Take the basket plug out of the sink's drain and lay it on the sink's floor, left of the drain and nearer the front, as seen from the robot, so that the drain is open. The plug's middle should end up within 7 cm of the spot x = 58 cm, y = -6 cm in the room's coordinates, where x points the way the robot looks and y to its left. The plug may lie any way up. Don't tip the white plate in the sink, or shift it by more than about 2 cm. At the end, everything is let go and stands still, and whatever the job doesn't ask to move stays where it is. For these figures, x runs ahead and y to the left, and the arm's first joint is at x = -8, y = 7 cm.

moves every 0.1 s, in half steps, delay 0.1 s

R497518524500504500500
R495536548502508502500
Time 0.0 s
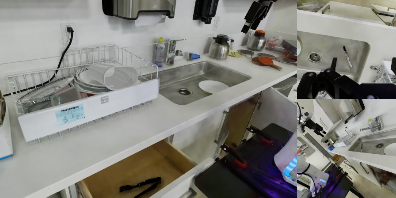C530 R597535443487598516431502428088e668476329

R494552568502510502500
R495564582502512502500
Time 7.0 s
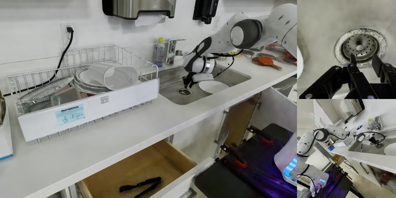C530 R579653557489594531405499470033e606532440

R494554526
R494550526
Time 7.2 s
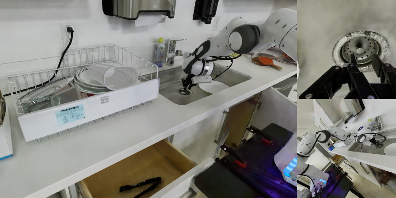C530 R579657558489594531405498470033e606537440

R494546526
R495544524
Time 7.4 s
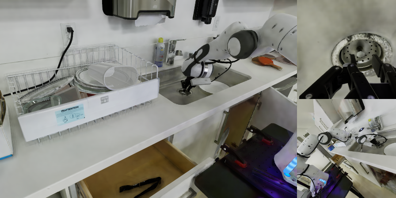C530 R578661559488594531405498470033e607542441

R497544522
R499538520
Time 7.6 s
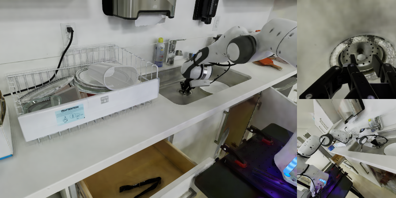C530 R578664560488594531405498470033e607547441

R499532518
R501522516
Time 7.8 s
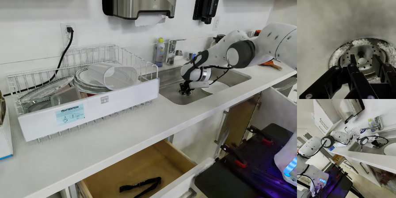C530 R577667560488594531405497470033e608551440

R501516514
R503508510504500496466
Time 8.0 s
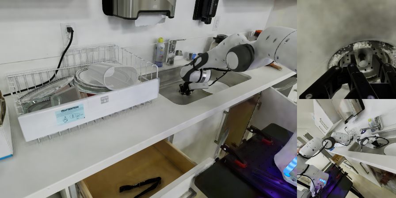C530 R577669561488594531405497470033e609554440

R502502508504500494466
R504500508502498494470
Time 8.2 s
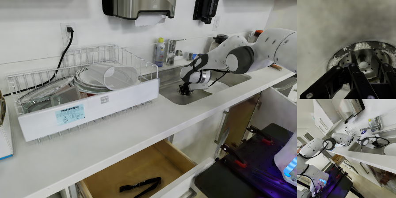C530 R577670561487594531404497471025e609556440

R504498506502498494480
R504498506502498494485
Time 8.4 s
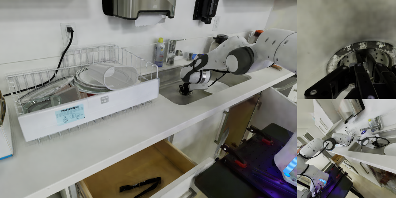C530 R577670562488594532404497471015e609557440

R506498506502498494485
R504498504502500496485
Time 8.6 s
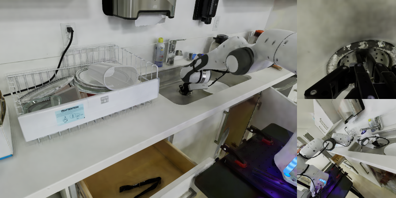C530 R577670562488594532405498470015e609557440

hold
hold
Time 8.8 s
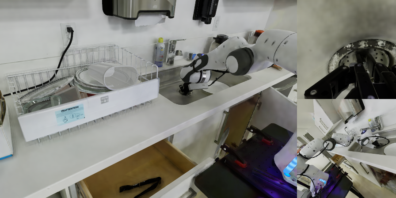C530 R577670562489594532405499470015e609557440

hold
hold
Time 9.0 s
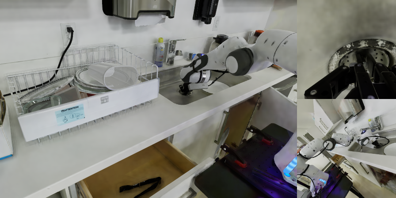C530 R577670562489594532405499470015e609557440

R502486500
R502472500
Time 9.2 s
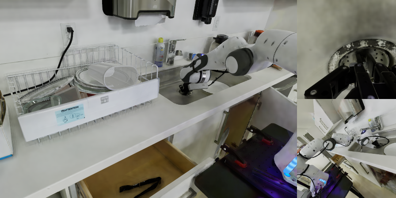C530 R577669562490594532405500470015e609557440

R502454498
R500438496
R500426492
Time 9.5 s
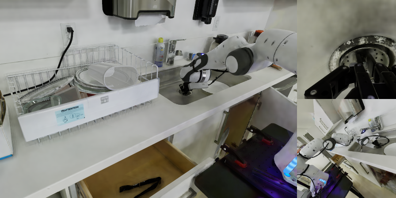C530 R577668563490594532405500470015e608556440

R501416490
R503410484
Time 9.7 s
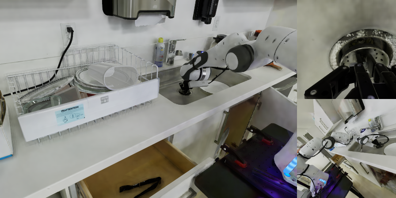C530 R577664563490594533404500470015e608552440

R503412476
R502418464
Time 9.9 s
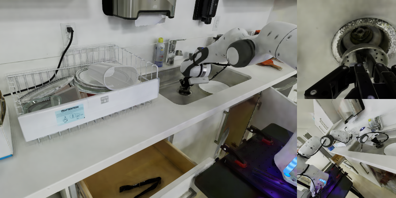C530 R577658565490594534404500471015e607547441

R499422456
R499444456
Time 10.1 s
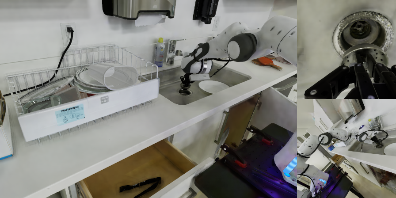C530 R577653565490594534404500472015e607542441

R502462460
R502480464
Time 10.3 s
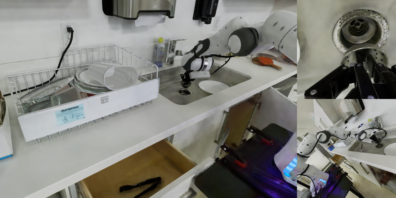C530 R577649564490594533404500472015e606537440

R504488470
R502492474
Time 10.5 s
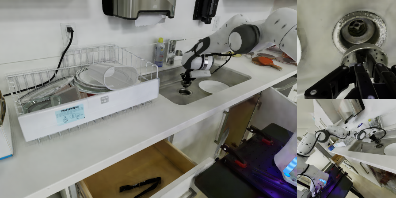C530 R577648563490594533404500472015e606535440

R499490476
R499492476
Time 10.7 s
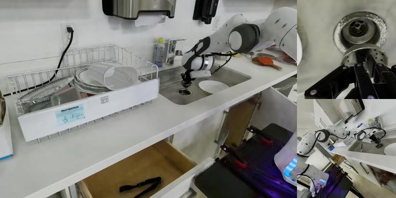C530 R577648563490594534404500472015e606534440

R500502474
R506512474
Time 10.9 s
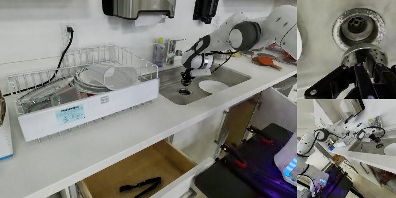C530 R576645563490593535405501470015e605532439

R507520478
R505520486
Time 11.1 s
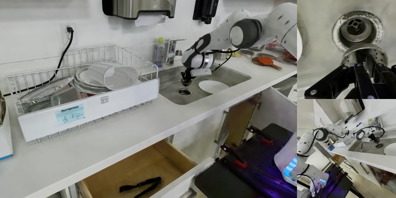C530 R577645561490594533405501470015e605530439

R502514496
R498506502
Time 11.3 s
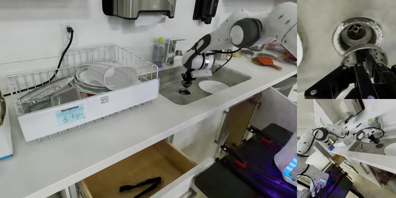C530 R577647559490594532405500470015e605530439

R498500508
R498500508
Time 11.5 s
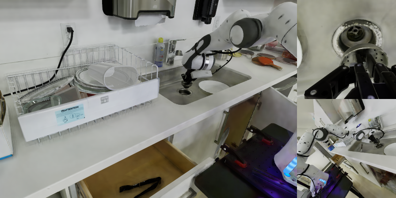C530 R577647558490594532405500470015e605530439

R498500508
R498500508
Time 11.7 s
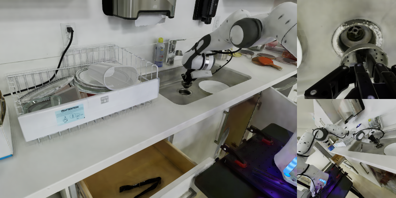C530 R577647559490594532404500470015e605530439

R498500508
R498500506
R498502506
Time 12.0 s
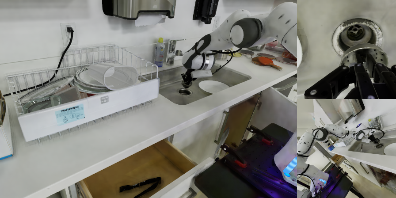C530 R577647559490594532404500470015e605530439

R498504504
R498504502
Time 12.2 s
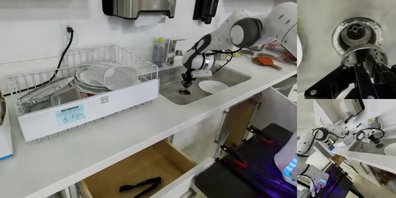C530 R577646559489594533404499470015e606530439

R500506500
R500506500
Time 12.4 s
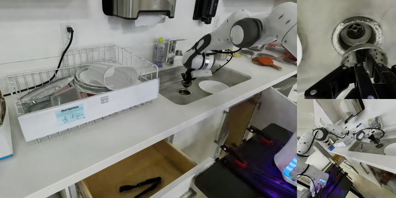C530 R577646559489594533404499470015e606530439

R500506500
hold
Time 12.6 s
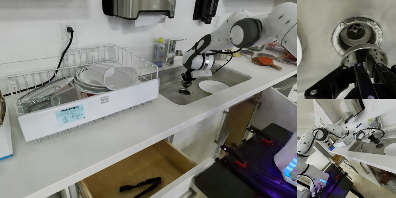C530 R577647559489594533405499470015e606530439

R492500472488500507490
R485496445477500513490
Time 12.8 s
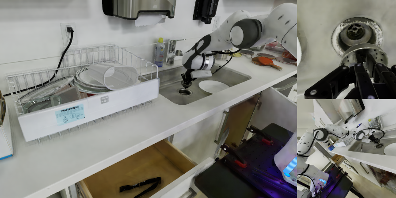C530 R577647559489594532405499470015e606531439

R477494419465500520490
R476484401461498524490
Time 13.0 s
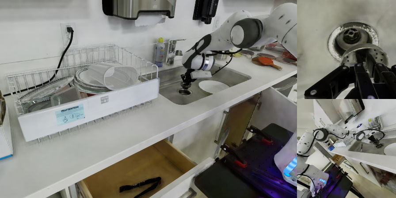C530 R575649556486595527405494471015e607530440

R475478391459498524490
R477478383457498525490
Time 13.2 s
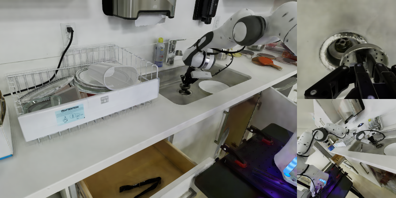C530 R573650551480596519405486471015e609529440

R477482379457498525490
R477484377457500525490
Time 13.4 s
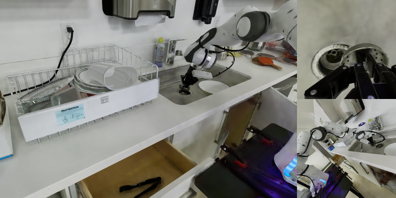C530 R571649545473596509407477473015e612526441

R479490383459500522490
R484492393463500518490
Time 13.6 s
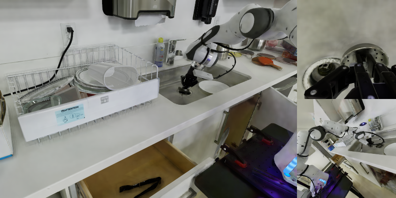C530 R568649538467594500409468476015e614524441

R486494407469498514490
R494490430479500509490
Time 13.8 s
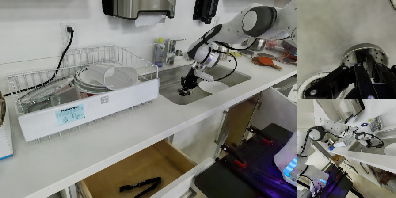C530 R567650532462592491411461479015e616524442

R494492440484500507490
R497496446486500505490
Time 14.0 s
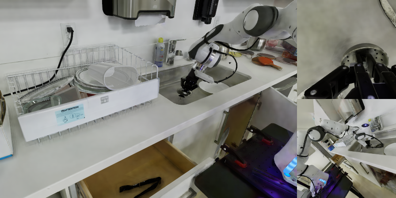C530 R566650529459590487412457480015e618524442

R499498446486500503490
R499498450486500503490
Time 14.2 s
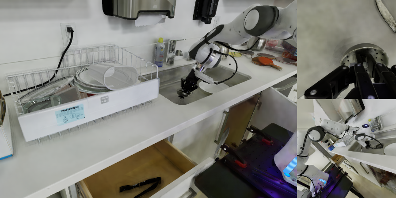C530 R565651526457589485413455481015e618524442

R501498454488500503490
R502496462490500503490
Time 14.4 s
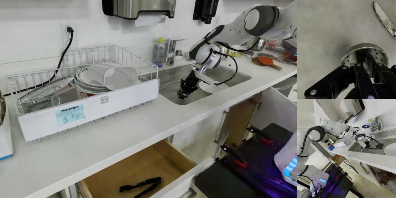C530 R565651524457588483413454482015e618524442

R504502466492500500490
R504506468494500500490
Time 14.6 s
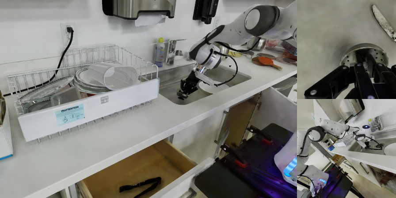C530 R564652523456588482413453483015e619524442

R502508468
R502506472496500498516
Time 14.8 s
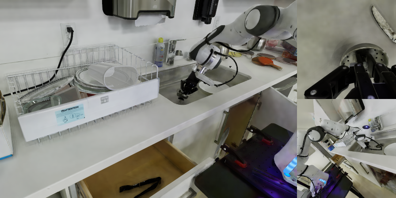C530 R564652523455587481414452483015e619524442

R503504476496500498516
R505502480498500498516
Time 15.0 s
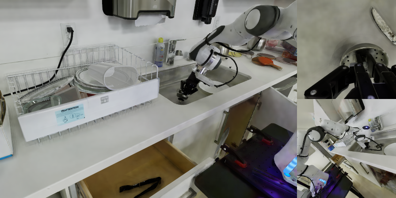C530 R564653522455587481414452483019e619524442

R505502480498500498508
R505502480
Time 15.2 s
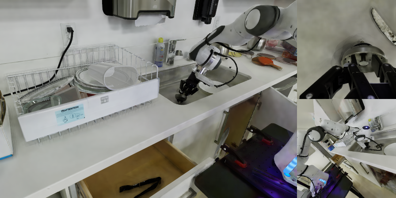C530 R564653522455587481414452483031e619524442

R505502482
R505500484
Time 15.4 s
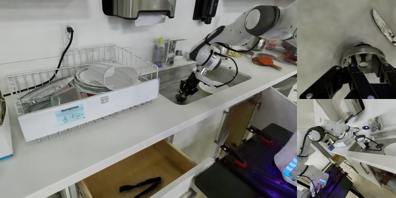C530 R564653521455587480414452483031e619524442

R503496490
R504494494
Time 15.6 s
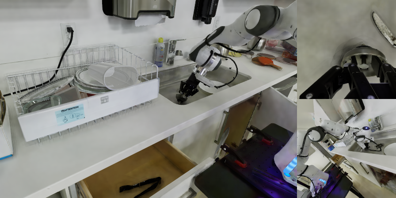C530 R565654520455587479414452484031e619523442

R502492498
R502492498
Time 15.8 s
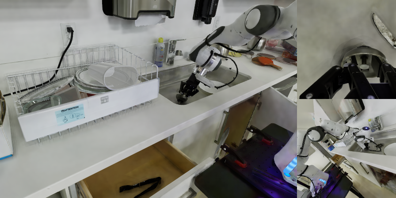C530 R565654519456587479414452484031e619523442

R500494500
hold
